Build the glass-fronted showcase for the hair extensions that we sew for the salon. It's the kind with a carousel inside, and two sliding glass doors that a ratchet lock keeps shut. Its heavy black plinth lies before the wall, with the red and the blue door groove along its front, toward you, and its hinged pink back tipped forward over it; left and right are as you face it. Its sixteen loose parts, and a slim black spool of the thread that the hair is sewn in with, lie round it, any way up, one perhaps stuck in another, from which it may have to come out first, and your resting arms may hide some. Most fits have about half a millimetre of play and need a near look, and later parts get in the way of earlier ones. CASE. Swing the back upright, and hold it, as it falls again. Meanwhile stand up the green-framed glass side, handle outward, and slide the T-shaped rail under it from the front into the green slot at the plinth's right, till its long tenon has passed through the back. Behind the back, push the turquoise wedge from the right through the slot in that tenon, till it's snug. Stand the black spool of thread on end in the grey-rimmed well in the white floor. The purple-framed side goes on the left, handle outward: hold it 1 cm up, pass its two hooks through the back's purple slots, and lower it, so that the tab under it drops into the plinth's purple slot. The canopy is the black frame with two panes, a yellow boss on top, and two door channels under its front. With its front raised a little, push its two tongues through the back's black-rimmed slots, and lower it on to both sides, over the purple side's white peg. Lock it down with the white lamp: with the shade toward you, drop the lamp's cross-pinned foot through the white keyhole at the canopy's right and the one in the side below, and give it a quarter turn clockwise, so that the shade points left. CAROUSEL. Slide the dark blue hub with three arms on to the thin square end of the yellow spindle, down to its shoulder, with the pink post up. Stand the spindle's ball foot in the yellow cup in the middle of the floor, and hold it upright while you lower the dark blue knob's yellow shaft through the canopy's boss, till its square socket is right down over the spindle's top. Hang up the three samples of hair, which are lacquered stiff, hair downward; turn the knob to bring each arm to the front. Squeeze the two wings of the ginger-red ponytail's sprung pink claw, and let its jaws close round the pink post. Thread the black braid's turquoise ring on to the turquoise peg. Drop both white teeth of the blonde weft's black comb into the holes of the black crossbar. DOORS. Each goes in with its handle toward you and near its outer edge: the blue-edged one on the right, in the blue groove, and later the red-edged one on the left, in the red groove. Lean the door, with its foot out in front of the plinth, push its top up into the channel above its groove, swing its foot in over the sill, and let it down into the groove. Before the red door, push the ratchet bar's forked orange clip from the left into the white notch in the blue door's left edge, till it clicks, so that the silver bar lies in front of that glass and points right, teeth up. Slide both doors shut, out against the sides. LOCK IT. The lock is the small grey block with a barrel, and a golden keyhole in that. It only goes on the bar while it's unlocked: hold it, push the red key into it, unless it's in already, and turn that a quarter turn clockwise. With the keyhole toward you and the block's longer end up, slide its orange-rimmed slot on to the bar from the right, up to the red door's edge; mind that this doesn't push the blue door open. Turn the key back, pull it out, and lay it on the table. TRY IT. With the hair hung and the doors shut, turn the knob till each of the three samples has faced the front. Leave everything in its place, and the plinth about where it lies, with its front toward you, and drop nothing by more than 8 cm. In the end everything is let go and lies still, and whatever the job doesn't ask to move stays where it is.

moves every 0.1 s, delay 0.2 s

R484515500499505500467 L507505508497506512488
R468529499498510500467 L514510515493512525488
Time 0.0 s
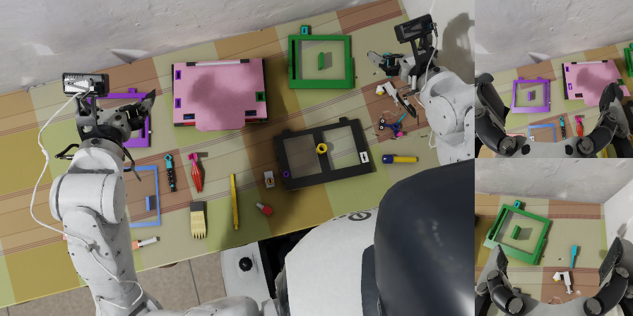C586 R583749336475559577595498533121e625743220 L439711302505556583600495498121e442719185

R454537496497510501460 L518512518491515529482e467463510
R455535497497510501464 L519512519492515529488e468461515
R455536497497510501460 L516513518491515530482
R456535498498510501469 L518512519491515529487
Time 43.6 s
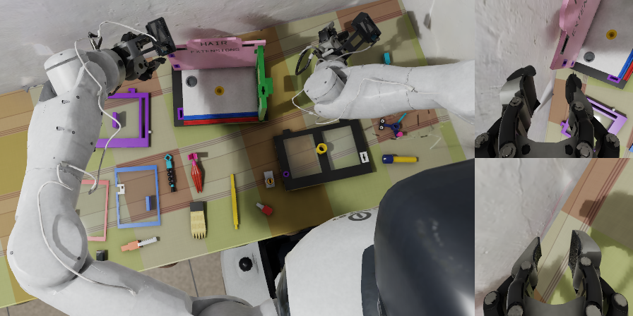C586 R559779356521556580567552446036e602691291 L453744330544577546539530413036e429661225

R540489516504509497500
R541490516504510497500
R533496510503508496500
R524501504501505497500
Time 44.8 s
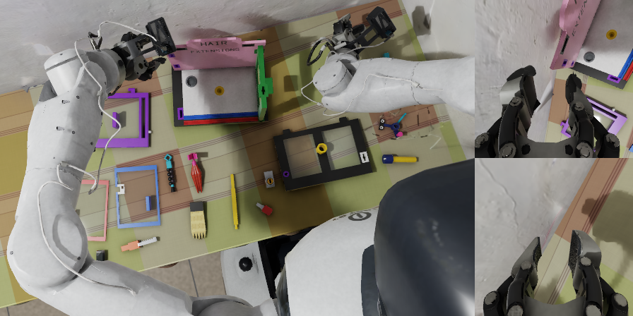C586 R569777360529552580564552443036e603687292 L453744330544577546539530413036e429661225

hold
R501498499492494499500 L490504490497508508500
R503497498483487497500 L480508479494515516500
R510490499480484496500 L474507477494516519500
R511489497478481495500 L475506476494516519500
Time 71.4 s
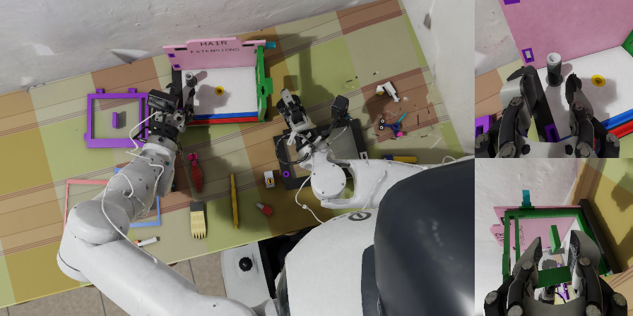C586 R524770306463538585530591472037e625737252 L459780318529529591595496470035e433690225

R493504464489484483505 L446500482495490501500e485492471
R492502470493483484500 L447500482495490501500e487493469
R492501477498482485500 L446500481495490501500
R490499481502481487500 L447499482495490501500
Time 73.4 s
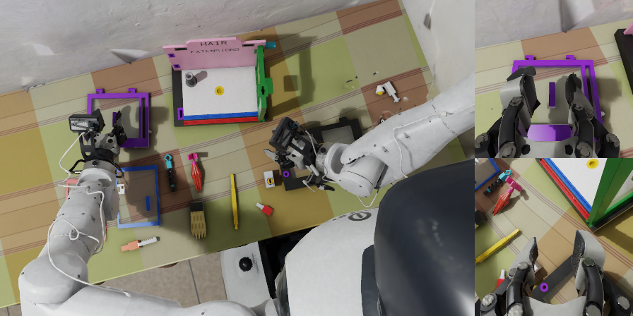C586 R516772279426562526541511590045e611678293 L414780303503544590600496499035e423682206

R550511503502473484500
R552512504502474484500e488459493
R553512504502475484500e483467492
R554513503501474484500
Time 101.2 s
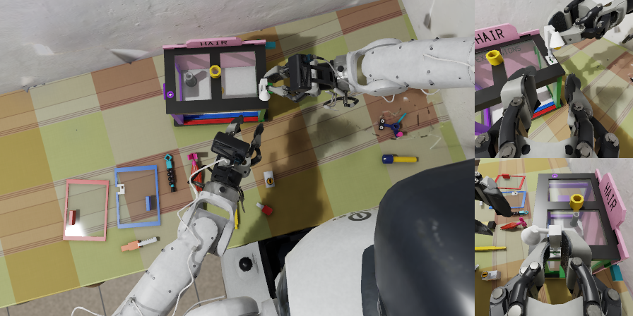C586 R509737306405533500499497600013e610653291 L504738291539518590592498460033e435705168

R501504500
R501503501
R501504501
R501504501
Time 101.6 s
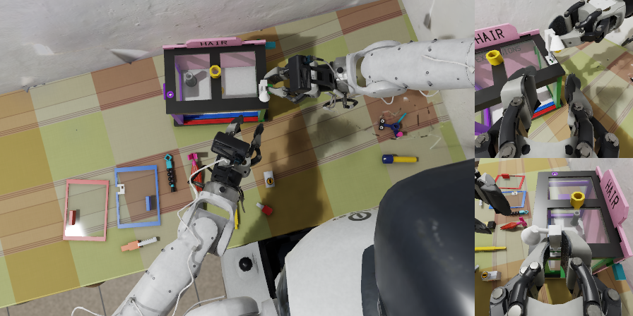C586 R509738306405533500499498600013e610654291 L504738291539518590592498460033e435705168

R501506501
R501507501
R501507501
R502507500
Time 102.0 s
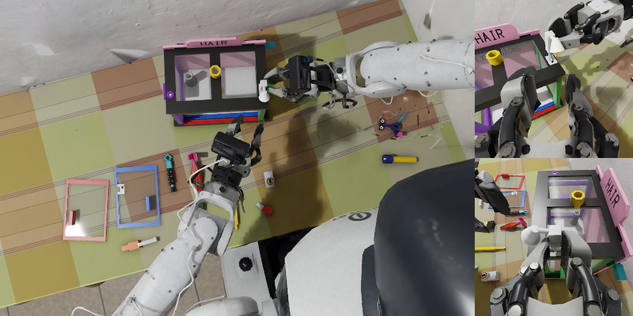C586 R509739306405531500499498600013e610655291 L504738291539518590592498460033e435705168

R502507500
R502507501
R502507501
R503507500
R503507500
R503507501
R503507501
R503507501
R503507501
R503507501
R503507501
R502504500500500499490
R501502500500500500490
R501502501
R502502501
R502502501
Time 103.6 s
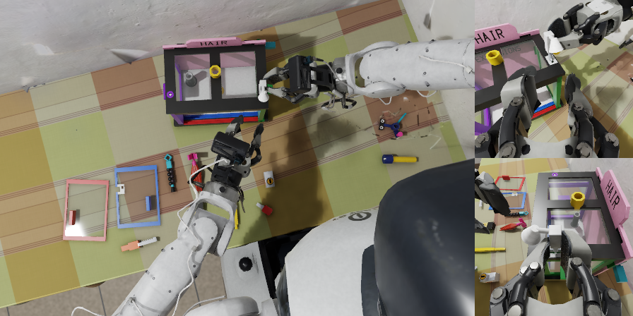C586 R509739306405531499499498600013e610655291 L504738291539518590592498460033e435705168

R502502501
R502502501
R502502501
R502502500
R501502500
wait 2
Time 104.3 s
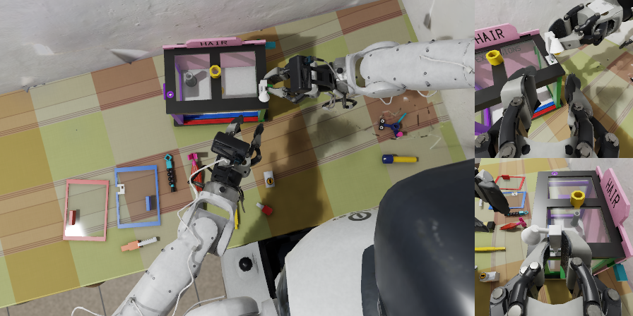C586 R509739306405531500499498600013e610656291 L504738291539518590592498460033e435705168

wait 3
R499501500
R499502500
R499502500
R499502500
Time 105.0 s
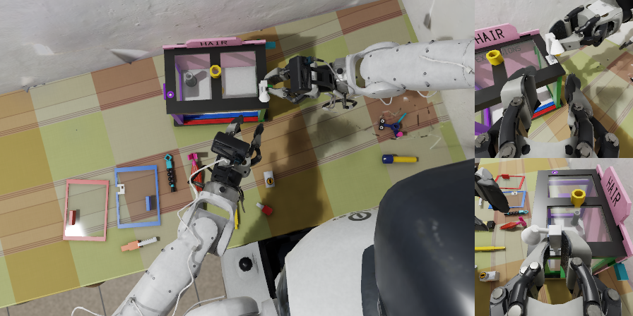C586 R509740306405531500499498600013e610656291 L504738291539518590592498460033e435705168

R499502500
hold
R499501500
R499502500
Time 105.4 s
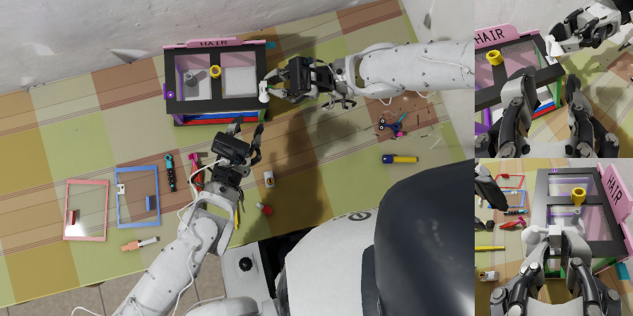C586 R509741306405531500499498600013e610657292 L504738291539518590592498460033e435705168

R500503500
R500504500
R499503500
R499501500
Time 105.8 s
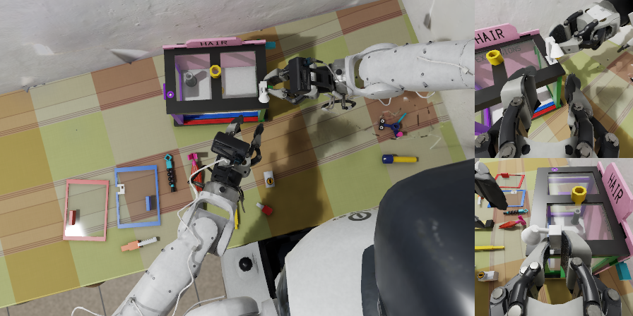C586 R509742306405531500499498600013e609657292 L504738291539518590592498460033e435705168

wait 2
R500502500
R500504500
R500504500500500500514
R500502500500500500507
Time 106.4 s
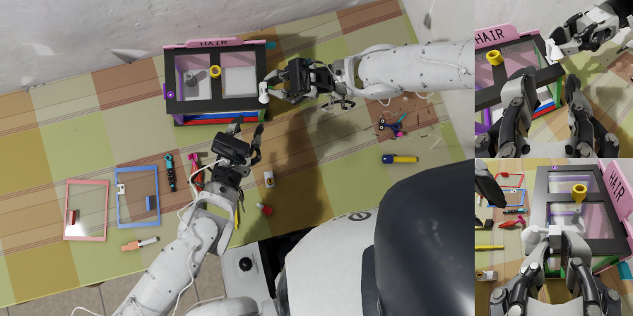C586 R509743306405531500499498600013e609658292 L504738291539518590592498460033e435705168

hold
hold
hold
hold
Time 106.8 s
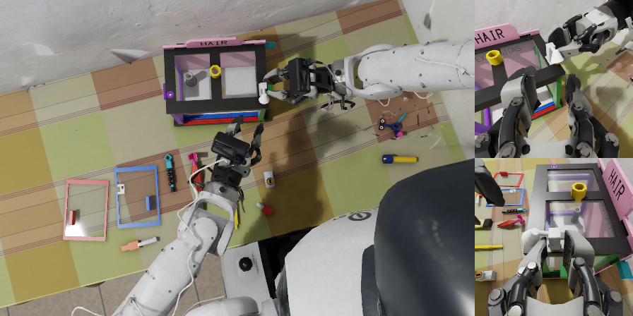C586 R509744307405531500499498600020e610658292 L504738291539518590592498460033e433703169

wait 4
R510500501 L509494501498511508500
R521500501 L518487502496522516500
R531506505497499493507 L518480505498525519496
R534512507494498486507 L517479506498525519500
R539518508491498479512 L517480506497524519500
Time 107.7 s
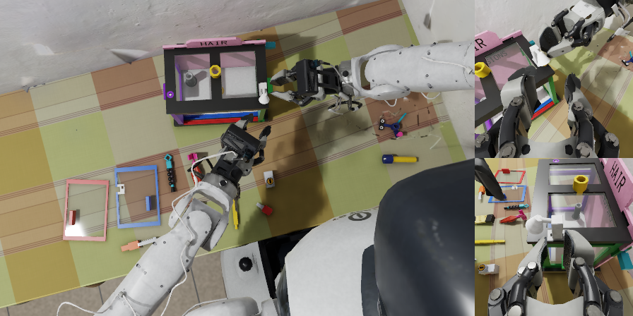C586 R517746306407536497497501600022e611656291 L512736290557531576577511438033e430701175

R543523507489499473508 L517478507498524519500
R543520505489504475500 L519478507498524518500
R542515501490508478500 L519478509498524518500
R546516495489512478500 L519478509498525518500
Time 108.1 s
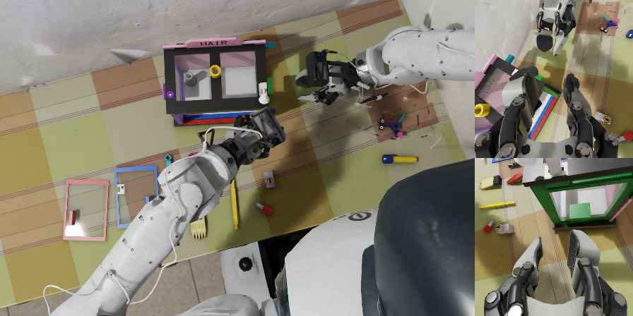C586 R534756307424564488501520598033e611649289 L520731289569554549544523413030e429701192

R548515493489515478500 L519479509498525518500
R552516491491518478500e489479489 L517481509497522517500
R553518490493521478500e488481490 L516482508497519516500
R550517489494520480500 L514485508496516516500
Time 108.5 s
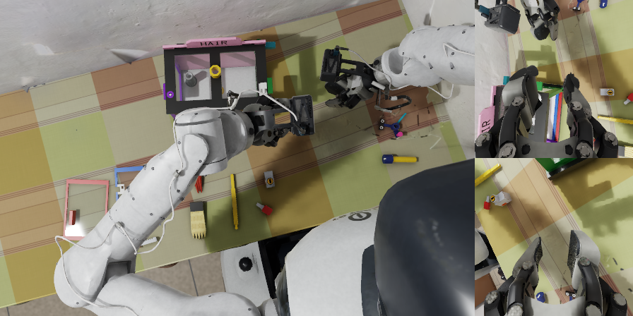C586 R553764304446583490531531590033e609642286 L527726289564574520504523403030e434700217

R544516490496519483500 L512488508495513516500
R544516491498521483500 L509491508495509515500e515451542
R546517488498522483500 L508492508494507514500e516448536
R546518487499523483500 L503495509493503514500
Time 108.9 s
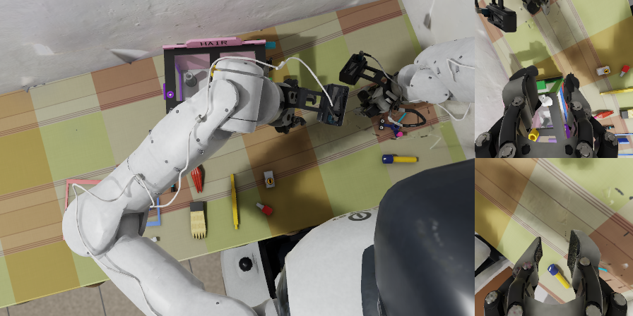C586 R573772300469595497565523572033e605638284 L532722290549587502481513403030e441687238

R547520487499524483500 L503496509494500514500
R547521485499523483500 L502498508494496512500
R547521486499523483500 L501499507494494510500e517464514
R526512491499513490500 L498502507494491510500e515463510
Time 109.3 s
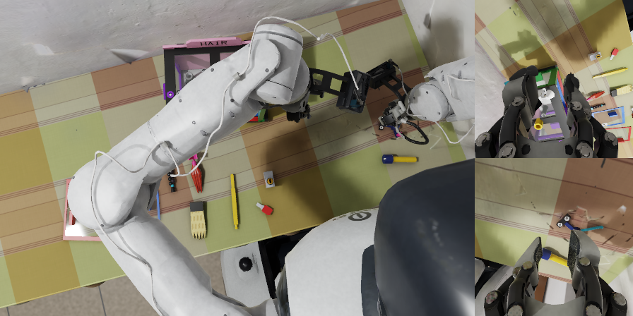C586 R593781295495600503590503544033e604640285 L533720292532595493479499402030e449671249

R506503496499503498500 L494502509494489511500
L494504508494486509500
R498499501 L494505508495484509500
R499499501 L493507507494481508500e513478504
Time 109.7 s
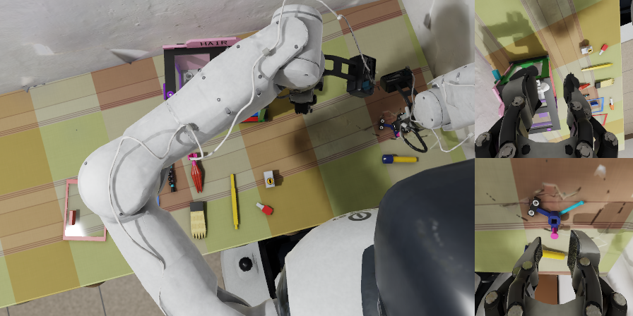C586 R600784293504600501594496534033e604643286 L531722295520597488497488401030e455661253

R499499502 L491508508495478508500e512479503
R499499502 L487509510496475509500
L487511508496474508500
L487512508496472507500
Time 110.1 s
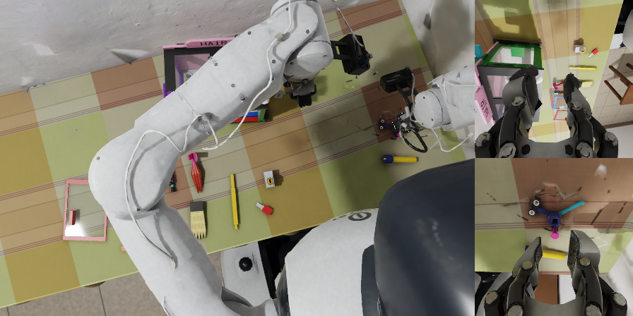C586 R600784293504600501594496534033e604642286 L527725298513598486531483407030e459655254

L486512508496470507500e507488501
L486512508496470507500e509486501
L483512510497470509500
L485513509496470508500
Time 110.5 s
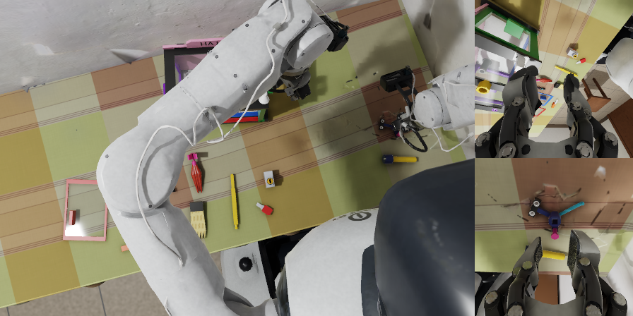C586 R600784293504600501594496534033e604642286 L521730301510598485570483430030e462653255

L487513508496470507500
L487513507496470507500e510496503
L487513507496470507500e511495503
L484512510497470508500
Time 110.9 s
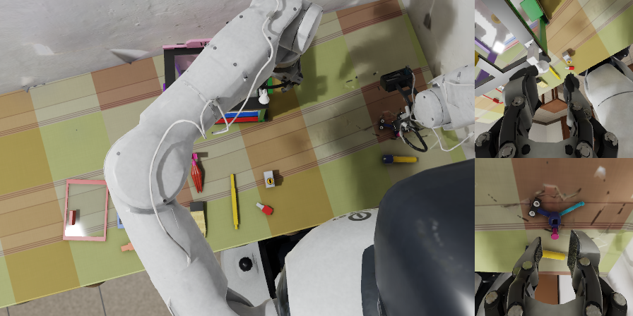C586 R600784293504600501594496534033e604642286 L516735305507598483595488470030e464652256

L485512509497470507500
L492508505498483504500
L498503501499497501500e505498501
L502501499
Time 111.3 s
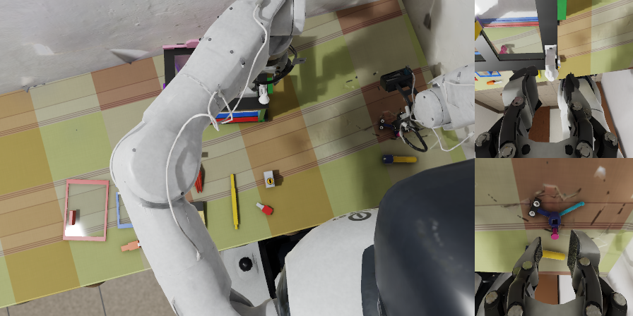C586 R600784293504600501594496534033e604642286 L510739308504598482600497508030e467652257

hold
hold
hold
L501506500
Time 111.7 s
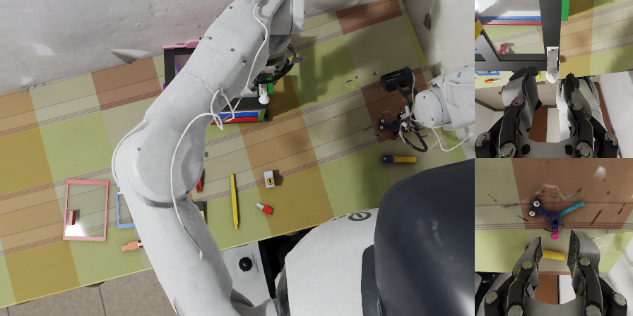C586 R600784293504600501594496534033e604642286 L510740308504598481600497507030e468652257

L500511499
L500513497
L500510497
L499508498e504494500
L499507498e505492500
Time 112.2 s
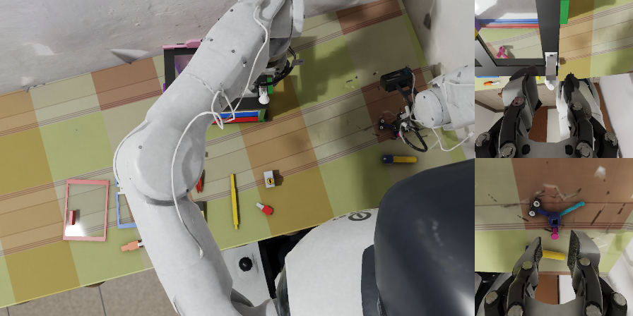C586 R600784293504600501594496534033e604642286 L510743308504598481600497507030e468653258

L497505499
L499506499
L501507498
L501506498
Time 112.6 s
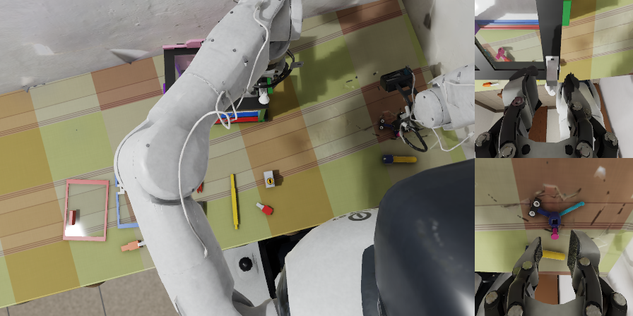C586 R600784293504600501594496534033e604642286 L510746307504598481600497507030e469653258

L500503498500500500470
L500501499500500500470e503495500
L500501499499500499483e503495500
L499500499500500500487
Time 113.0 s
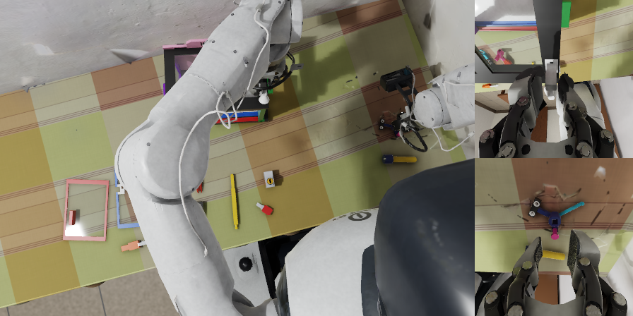C586 R600784293504600501594496534033e604642286 L510747307505598481600497507014e469653258

L500500499500500500487
L500500499500500500487
hold
hold
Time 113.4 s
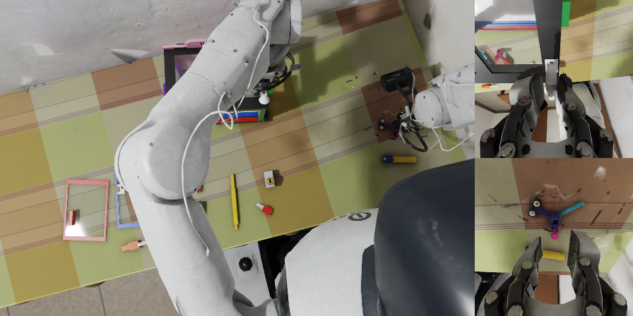C586 R600784293504600501594496534033e604642286 L510747307504598481600497507014e470652258

hold
hold
L500500500500513500490
L500500500500525500490
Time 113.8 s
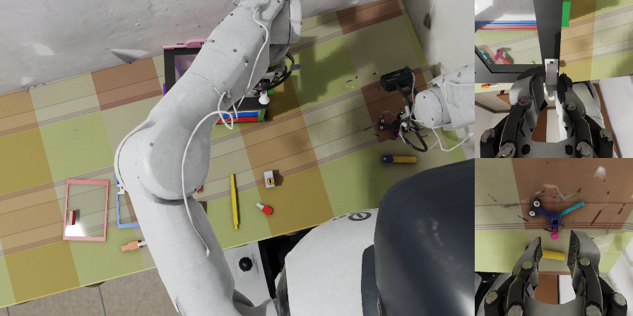C586 R600784293504600501594496534033e604642286 L510747307505598481600497507014e470652258

L500500500500528501490
L500500500500528501490
L500500500500528500490
L500500500500529500490
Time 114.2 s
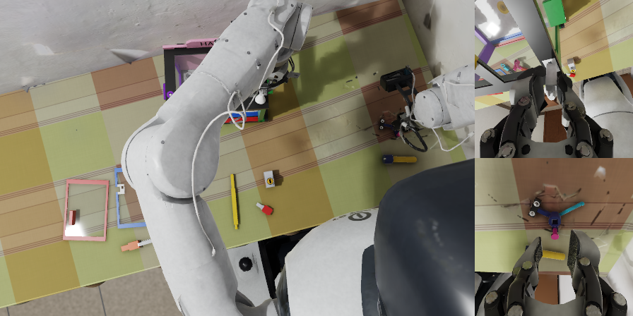C586 R600784293504600501594496534033e604642286 L510747307497598481594497467014e473651259

L500500500500529501490
L500500500501529501490
L500500500501529500490e506489498
L500501500500528500490e506488498
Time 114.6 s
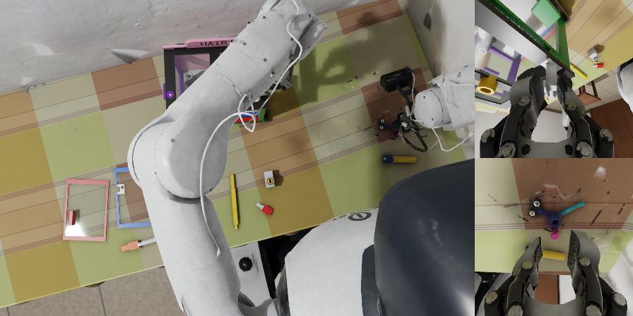C586 R600784293504600501594496534033e604642286 L510747307489598485571497430014e476649259

L499501500500528501490
L499500500500528500490
L500500500500526500490
L499501500500525500490
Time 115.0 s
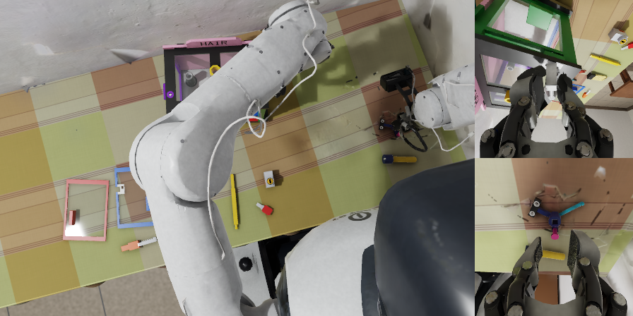C586 R600784293504600501594496534033e604642286 L510747307483598491535497406014e477645258

L500500500501518500490
L500500500501510500490
L499500500500505500490
hold
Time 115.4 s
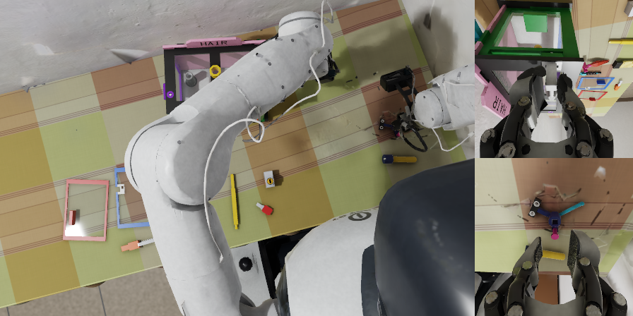C586 R600784293504600501594496534033e604642286 L510747307481598496508498400014e476644257

hold
hold
L500500500500500500517
L500500500500500500517
L500500500500500500514
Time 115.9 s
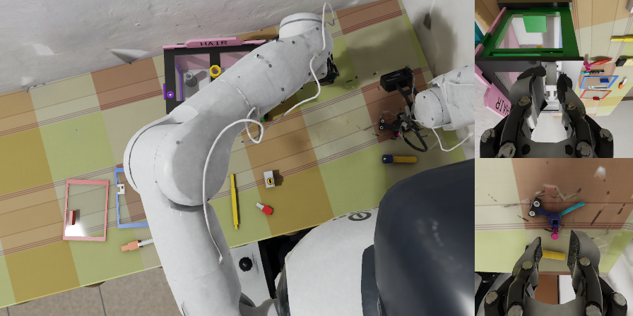C586 R600784293504600501594496534033e604642286 L510747307481598496507497400016e476643257

hold
hold
hold
hold
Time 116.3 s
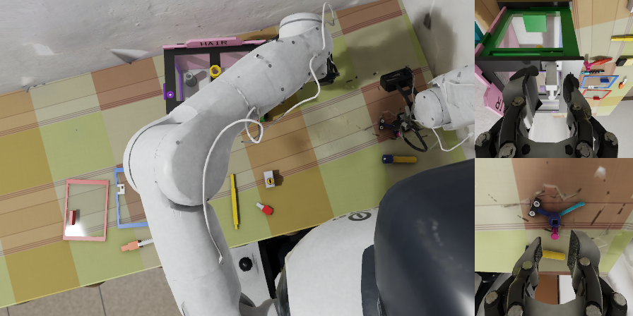C586 R600784293504600501594496534033e604642286 L510747307481598496507497400030e473641255

L503488498501501498500
L505475495501502497500
L506472480504509490500
L505476465507516484500
L503494455506522485500e437502465
L504510454506526488500e444519471
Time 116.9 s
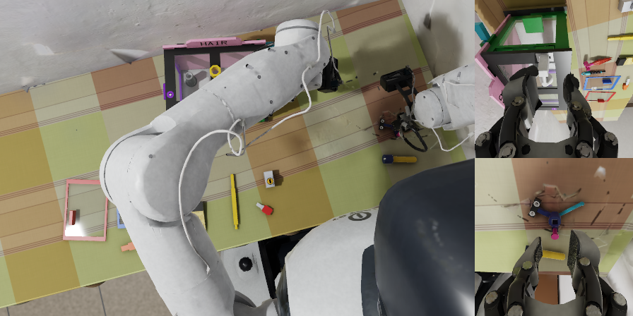C586 R600784293504600501594496534033e604642286 L512738300494600503494503400030e464639250

L505524456503524492500
L504527462502521496500
L504533465502523497500
L502538464501524498500
